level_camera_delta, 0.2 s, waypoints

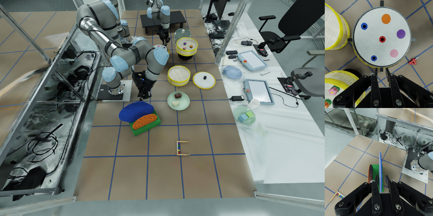R -145 672 457, -45 86 -21, -45 -2 89, 30. L 19 832 1229, -1 100 1, -81 -1 58, 29. Camera 998, -1 87 49, 100 1 0

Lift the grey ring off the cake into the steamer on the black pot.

R500500500500500500499 L501507500500500499471
